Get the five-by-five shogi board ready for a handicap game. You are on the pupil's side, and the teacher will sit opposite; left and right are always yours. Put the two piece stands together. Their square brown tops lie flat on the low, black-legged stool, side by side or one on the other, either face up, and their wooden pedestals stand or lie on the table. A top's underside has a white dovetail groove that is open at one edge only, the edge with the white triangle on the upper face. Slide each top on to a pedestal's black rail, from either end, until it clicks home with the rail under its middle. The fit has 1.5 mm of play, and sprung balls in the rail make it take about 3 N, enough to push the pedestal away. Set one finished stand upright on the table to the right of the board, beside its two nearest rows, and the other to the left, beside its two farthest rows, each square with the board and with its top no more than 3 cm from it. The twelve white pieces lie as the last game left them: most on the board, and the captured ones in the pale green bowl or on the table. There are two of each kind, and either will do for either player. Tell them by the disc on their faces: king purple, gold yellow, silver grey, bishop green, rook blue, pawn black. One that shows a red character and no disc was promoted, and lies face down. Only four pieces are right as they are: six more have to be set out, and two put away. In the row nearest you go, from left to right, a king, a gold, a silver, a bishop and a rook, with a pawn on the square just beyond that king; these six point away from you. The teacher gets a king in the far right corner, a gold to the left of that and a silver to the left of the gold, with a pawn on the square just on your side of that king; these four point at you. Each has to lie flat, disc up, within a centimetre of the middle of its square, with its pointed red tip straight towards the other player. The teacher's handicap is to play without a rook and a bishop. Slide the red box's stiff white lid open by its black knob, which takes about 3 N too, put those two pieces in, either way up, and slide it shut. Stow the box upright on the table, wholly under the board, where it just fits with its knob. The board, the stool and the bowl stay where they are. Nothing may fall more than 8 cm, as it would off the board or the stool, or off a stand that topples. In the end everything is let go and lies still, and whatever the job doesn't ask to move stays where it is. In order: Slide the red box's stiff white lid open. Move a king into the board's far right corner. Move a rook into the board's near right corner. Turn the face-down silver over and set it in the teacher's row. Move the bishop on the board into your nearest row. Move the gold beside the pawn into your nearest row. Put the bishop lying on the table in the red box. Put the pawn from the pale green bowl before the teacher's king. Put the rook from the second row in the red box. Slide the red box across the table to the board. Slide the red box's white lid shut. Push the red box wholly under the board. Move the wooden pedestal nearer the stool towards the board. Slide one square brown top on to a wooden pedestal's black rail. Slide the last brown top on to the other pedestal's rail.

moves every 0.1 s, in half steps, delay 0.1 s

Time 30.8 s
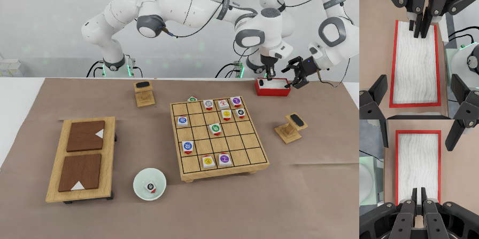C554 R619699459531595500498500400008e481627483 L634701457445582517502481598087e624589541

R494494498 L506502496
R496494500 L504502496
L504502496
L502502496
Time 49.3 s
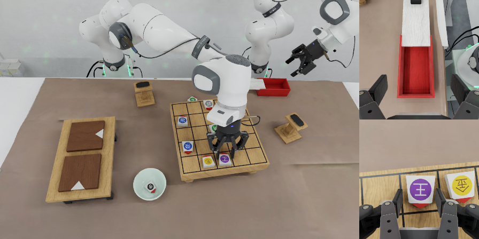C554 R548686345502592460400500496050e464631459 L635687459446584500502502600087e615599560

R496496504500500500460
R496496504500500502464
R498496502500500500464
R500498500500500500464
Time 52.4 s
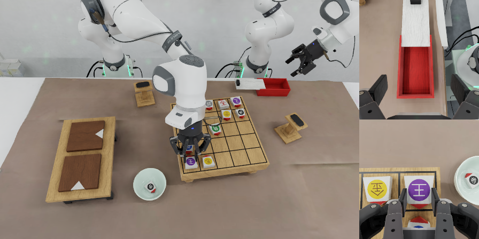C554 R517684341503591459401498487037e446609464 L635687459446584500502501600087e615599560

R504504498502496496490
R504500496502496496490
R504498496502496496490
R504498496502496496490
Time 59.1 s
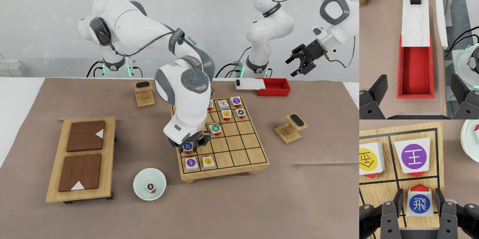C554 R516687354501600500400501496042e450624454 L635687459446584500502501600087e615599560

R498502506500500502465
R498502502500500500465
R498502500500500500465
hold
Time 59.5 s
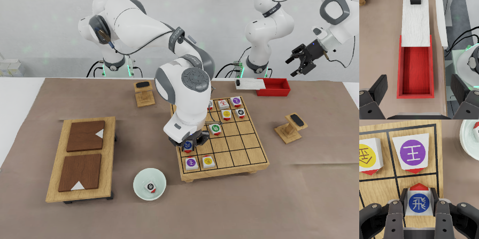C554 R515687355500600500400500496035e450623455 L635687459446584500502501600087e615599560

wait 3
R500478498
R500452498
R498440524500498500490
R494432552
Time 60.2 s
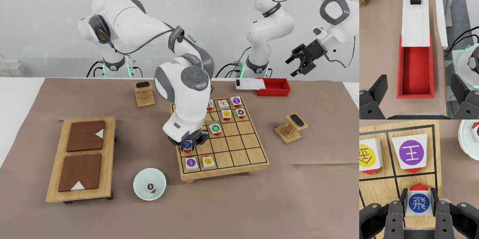C554 R515685354500600500400500496035e450621455 L635687459446584500502501600087e615599560

R496446556502496500490
R492464580504494500490
R488480594504494500490
R488492606504494498490
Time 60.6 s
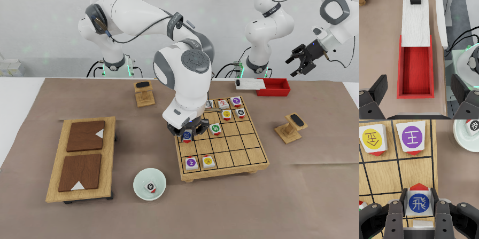C554 R514677361499600499400499494035e447614461 L635687459446584500502501600087e615599560

R484496614504494498490
R482494618502496496490
R482492618502496496490
R482492618502496494490
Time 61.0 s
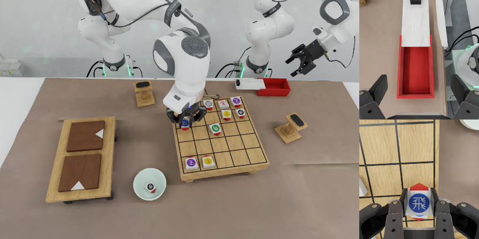C554 R513677375497600499401497490035e443602471 L635687459446584500502501600087e615599560

R482490616502496494490
R484490604502496494490
R486496594502498494490
R490500582502498492490
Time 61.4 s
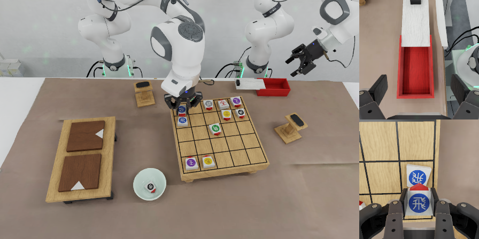C554 R510677391496600500401496487035e438593483 L635687459446584500502501600087e615599560

R496500560502498492490
R500510536502500492490
R504514518502500492490
R510518508502500492490
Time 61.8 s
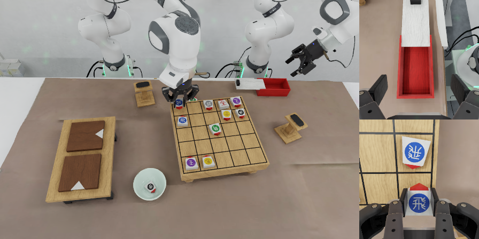C554 R508680400496600499401496485035e435589491 L635687459446584500502501600087e615599560

R512512504502502490490
R514508500502502490490
R516504498502502492490
R516502498502502492490
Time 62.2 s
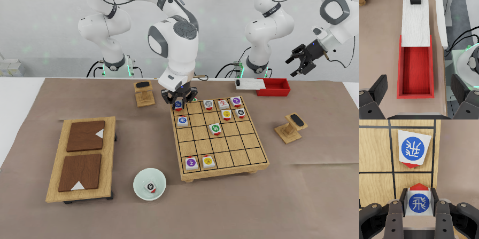C554 R507684401496600499401496485035e434589491 L635687459446584500502501600087e615599560

R518502498502502492490
R518504496502502492490
R518502496502502492490
R518498494502502492490
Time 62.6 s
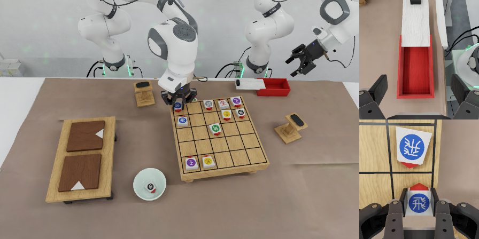C554 R507686401496600499401496485035e434589491 L635687459446584500502501600087e615599560

R518496494502502492490
R518496494502502492490
R518496494502502492490
R518496494502502492490
R516496496502500494490
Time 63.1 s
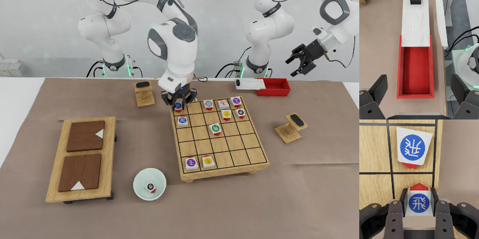C554 R507687401497600499401497486035e434589491 L635687459446584500502501600087e615599560

R512496496
R510496496
R508496496
R506496494
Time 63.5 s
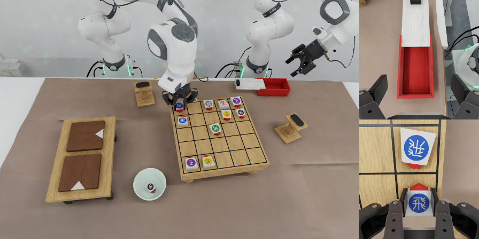C554 R508686401499600500401499486035e434589491 L635687459446584500502501600087e615599560

R504496494
R504498494
R502500496
hold
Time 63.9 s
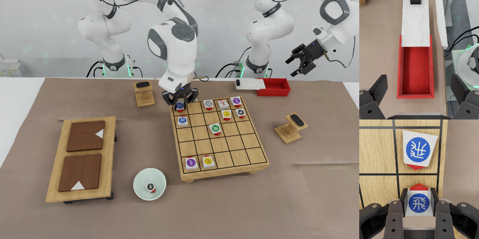C554 R509686401500600500401500486035e434589491 L635687459446584500502501600087e615599560

hold
hold
R498498504
R498498504
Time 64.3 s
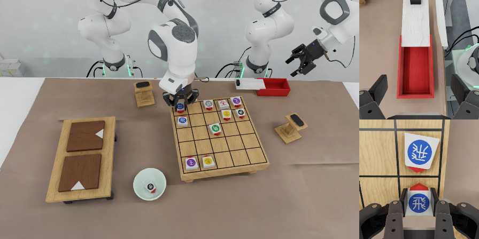C554 R509686400500600500401500485035e435589490 L635687459446584500502501600087e615599560

R498498504
hold
hold
hold
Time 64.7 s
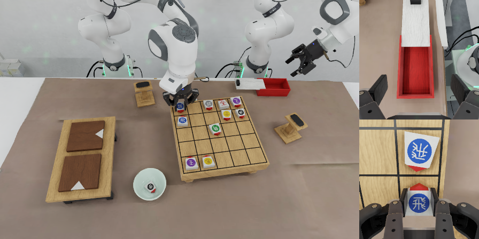C554 R509686400500600500401500485035e435589490 L635687459446584500502501600087e615599560

R498498500500502500514
R498498500500502500512
R498498500500502500512
R498500500500502500508
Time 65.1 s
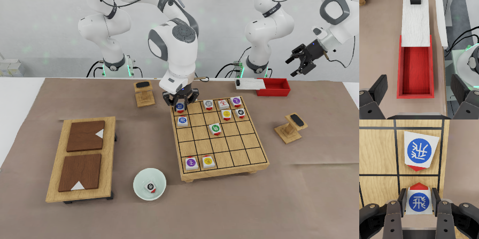C554 R509686400499600500401500485043e435589490 L635687459446584500502501600087e615599560

R498500500
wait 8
R500476502
R500452502
R530446506500498500508
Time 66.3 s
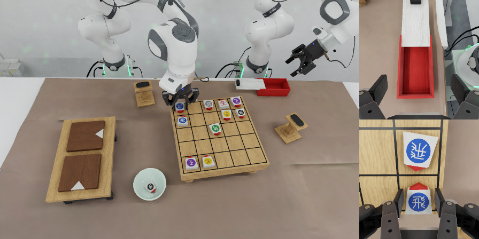C554 R509685400499600501401500486047e435589490 L635687459446584500502501600087e615599560

R558450512500494500508
R564466516500494500508
R582486518500494500500
R592504514500492500500
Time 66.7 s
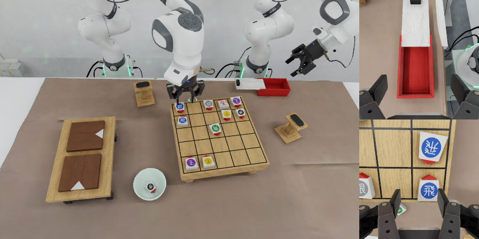C554 R515677403500600501401500484055e436590490 L635687459446584500502501600087e615599560

R602514510500492500500
R576516502500494502500
R576516498498494504493
R578514496496492504493
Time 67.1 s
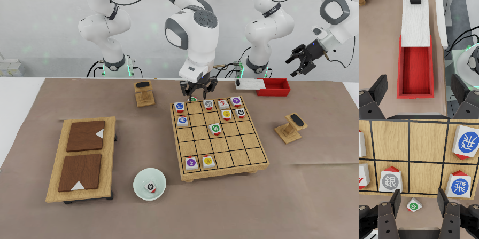C554 R527678406502600502402502481055e440592487 L635687459446584500502501600087e615599560

R590510498496492506493
R572510496496492506500
R570510496494494506500
R562510492494494504500
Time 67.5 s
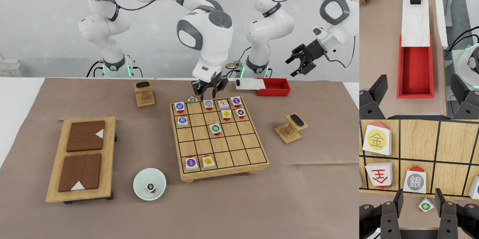C554 R538678409502600503402502478048e445595483 L635687459446584500502501600087e615599560

R558510492494494504500
R554508494494494504500
R546508492494494506500
R540508492494496506500
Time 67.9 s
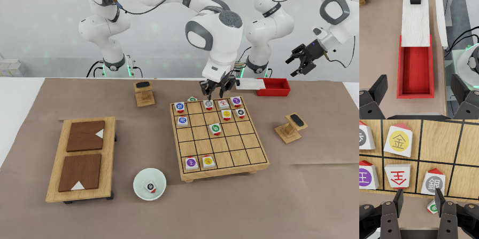C554 R545679410502600503403503476048e449598481 L635687459446584500502501600087e615599560

R536508490494496506500
R532508490494496504500
R530508490494496504500
R528508490494498504500
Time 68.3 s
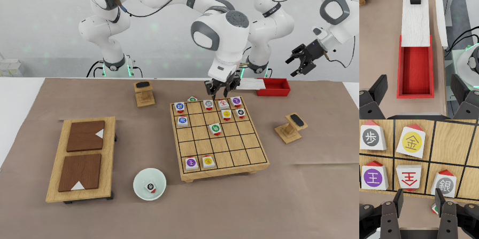C554 R549679410502600503403503475048e451601479 L635687459446584500502501600087e615599560

R528508492494498504500
R522508492494498506500
R518510490494498506500
R514508490492498506500
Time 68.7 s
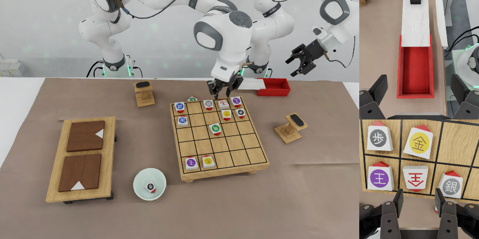C554 R552679411502600504403503475048e453602478 L635687459446584500502501600087e615599560

R512508488492498504500
R510508490492498504500
R508508490494498504500
R510506492494498502500
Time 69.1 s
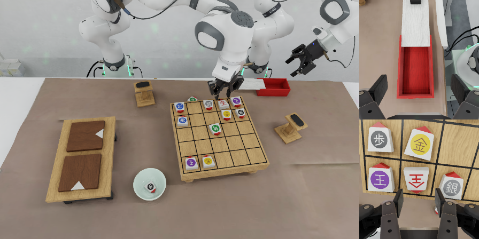C554 R552679410501600502403501475048e453603478 L635687459446584500502501600087e615599560

R508506494
R504504496
R502500496
hold
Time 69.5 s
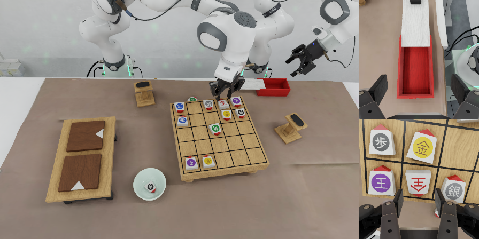C554 R553680410499600501403500474048e455604477 L635687459446584500502501600087e615599560

hold
hold
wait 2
R500514500
R500528500
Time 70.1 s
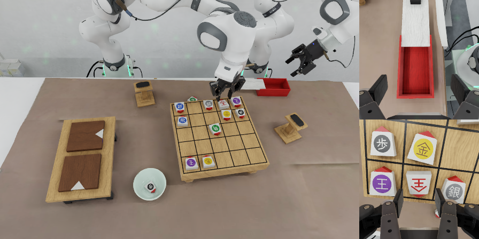C554 R553680409500600500403500474048e455604477 L635687459446584500502501600087e615599560

R498542502
R496552502
R494540504
R490524504
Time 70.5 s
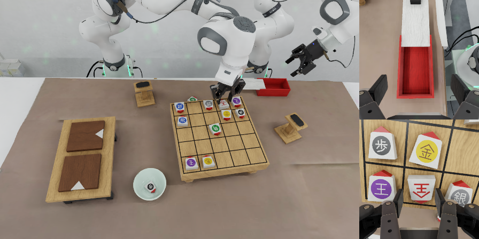C554 R555685409501600500404501474048e455605476 L635687459446584500502501600087e615599560

R490510504
R488504502
R488502502
R488502502
R488502502500500502460
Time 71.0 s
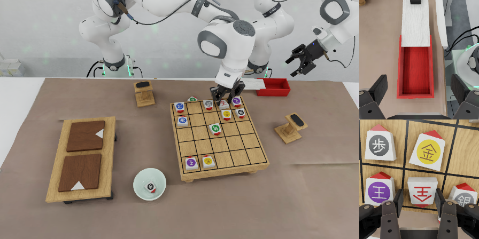C554 R555687409500600501404501474048e455605476 L635687459446584500502501600087e615599560

R488500502500500502460
R490498502500500502460
R492496502500500502465
R492496502500500500465
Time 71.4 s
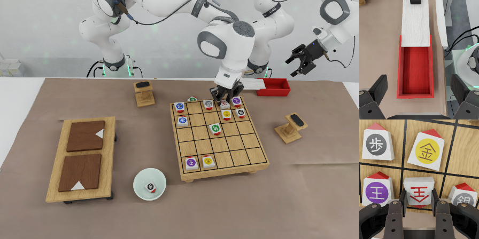C554 R554687409500600501404500474036e455605476 L635687459446584500502501600087e615599560

R494496502500500500465
R496496502
hold
hold
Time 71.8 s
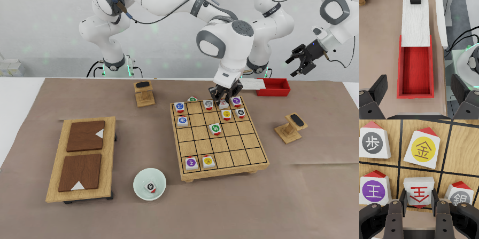C554 R553687409499600500404500474036e455604476 L635687459446584500502501600087e615599560

hold
R504502500
R504502500
R504476500
R504448500
R498432498502502488490
R494424498506502476490
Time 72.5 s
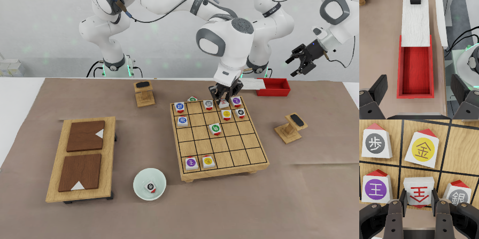C554 R553684409501600499403500474036e454603477 L635687459446584500502501600087e615599560

R486438500508504462490 L478494488500502506473
R480458500510502452490 L456488474500502514473
R474476506508502454490 L432480460502502522473
R472486512508502460490 L416474448502500528488
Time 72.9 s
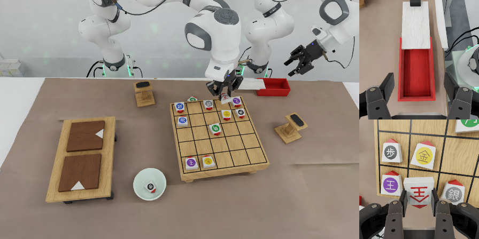C554 R553674406520598501404519478036e447598481 L632686458444583501504502600065e616599560

R478488518506500464490 L412474442502500530500
R486486520506500464490 L414476440504500530500
R490484518504500464490 L416478438504498530500
R490482514504500464490 L416480434506498530500
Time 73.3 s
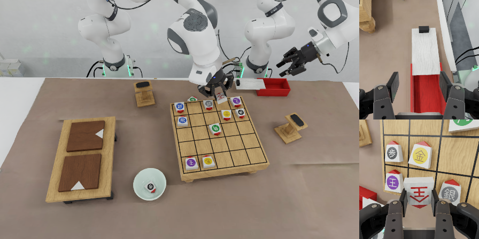C554 R549673406538592503410538481036e439592486 L619682452434575501505503600060e622597558

R492484512502498474490 L440488446504498522500
R494482512502498474490 L440488444504498522500
R498480512504498470490 L434486440504496524500
R498478510504498464490 L424482434504496526500
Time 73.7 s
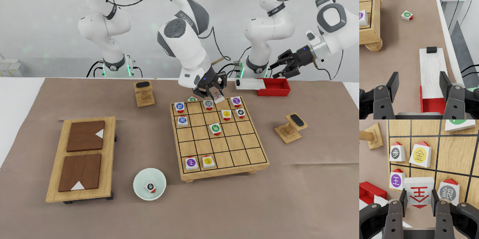C554 R547672406551586504415551483036e436590490 L609678446426567503505502600060e626594553

R498480508502498472490 L442490446504498520500
R498480508502498472490 L440492444504498520500
R502476510502500470490 L434488438502498522500
R502472510502500464490 L422484432502498524500
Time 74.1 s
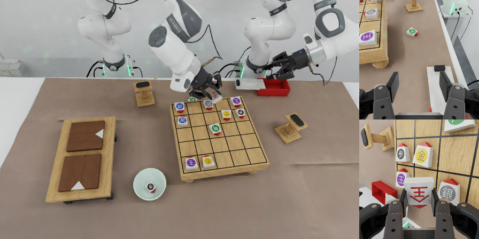C554 R545671405563578505423563486036e433588493 L599675440419559504505501600060e630592547

R502476510502498474490 L440494442500498518500
R502474508502498472490 L438496440500498518500
R506470510502498468490 L434494436500498522500
R506468510504496464490 L422490430498498524500
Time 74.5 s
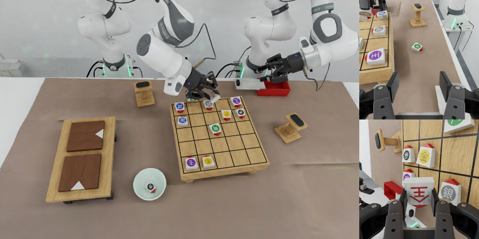C554 R543669404573568504432573489036e432587494 L590672435414550505505500600060e632590540

R504472512502496472490 L440498442498498518500
R504470512504494470490 L438500438498498518500
R506464512504494466490 L434496434498498522500
R506460512504494462490 L424492428498498524500
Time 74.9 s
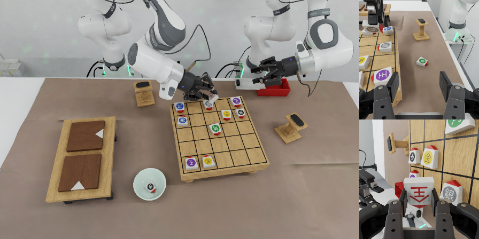C554 R541669404581558504442581491036e431587495 L580668429409541505506500600060e632587533

R506462510502494470490 L440500440500498518500
R504462508502494468490 L436500440500500518500
R504456508504496464490 L432496436500498522500
R502454506504496458490 L420490432498498526500
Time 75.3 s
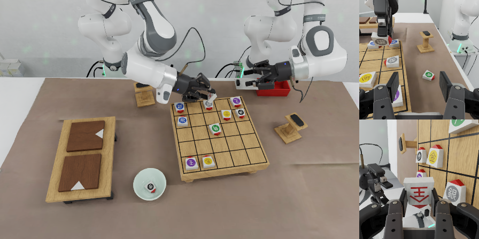C554 R540667404588547505453588494036e430587494 L571666423406533506506499600060e631586524

R504460506502496466490 L438498444498500522500
R504460504500496466490 L436500442498500522500
R506456502502496464490 L432496438500498524500
R506454500502496458490 L422492432500498526500
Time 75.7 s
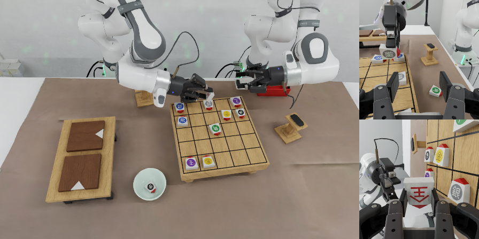C554 R538665404594534506466594497036e429587494 L561663417403523506507500600060e629585516

R506460498500496466490 L438498442500498520500
R506464494500496466490 L442502444498498520500
R510464494500496468490 L448502444498498520500
R512464492500496466490 L450500446498496520500
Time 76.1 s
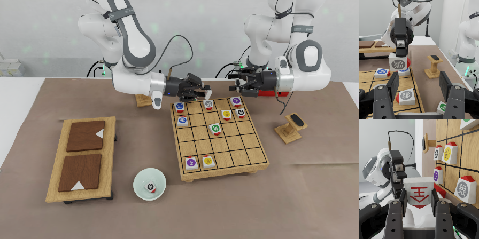C554 R536663405597522506478597499036e428587493 L552660412401514508507499600060e626585507

R512466490500498468490 L454504450498496518500
R512470488500498472490 L460506454498496516500
R514470488498498474490 L466508458498496514500
R514470488498496476490 L472508460498496512500
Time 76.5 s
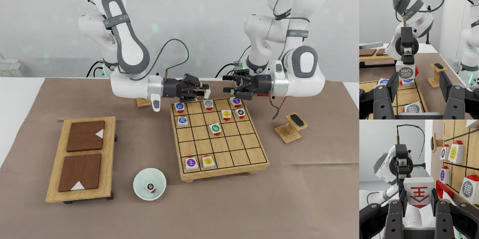C554 R535662405599513506486599501036e427587491 L546658408401507508508499600060e623585502

R514468490498496478490 L476510462498494512500
R514468488498498478490 L476510464498494510500
R514468488498498478490 L476510466498494510500
R514470488496498478490 L476510466498494512500
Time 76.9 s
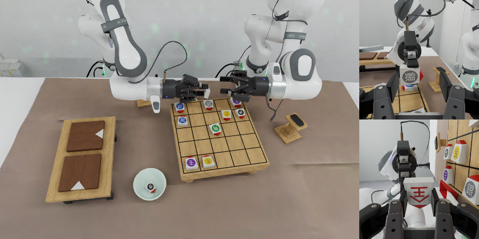C554 R534661405599509506491600502036e427588490 L543657406400504508508499600060e621586499

R514472488496498480490 L482512468498494510500
R514474488496498482490 L486514470498494508500
R514474488496498484490 L492516472496494508500
R514472490496498484490 L492514474496494508500
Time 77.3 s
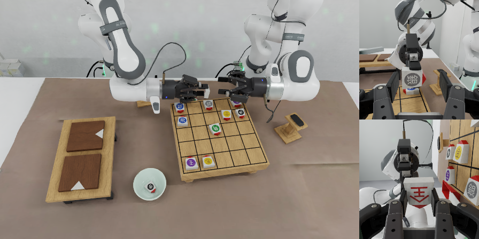C554 R534661405600506506494600502036e427588489 L541657405400503508508499600060e620586498

R514476488496498488490 L494514476498494508500
R512484488498498492490 L494514476498494506500
R510490488 L494516480498496504500
R506494492 L498512484
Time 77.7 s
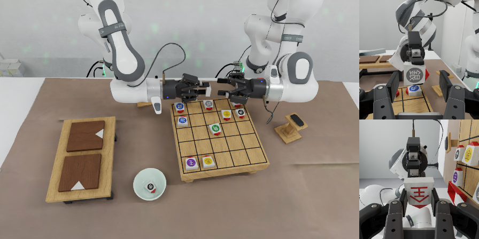C554 R535658404600501507499600500036e427589488 L540657404400501507507500600060e620587496

R504498496 L502504490
L504498496
L504494500
R500500504 L502494504
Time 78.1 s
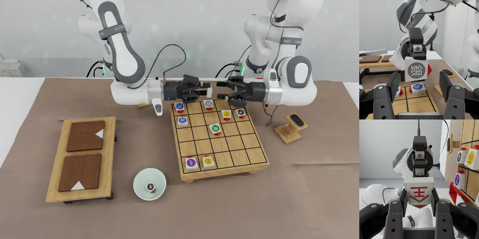C554 R536658403600500507500600500036e427589486 L540659402400500506506501600060e619587493

R500500504 L500496504
R500500504 L500496506
R500500504 L500496506
R500500504 L500496504
R500500504 L500496504
R500500504 L502496504
R500500504 L502498504
L502500504
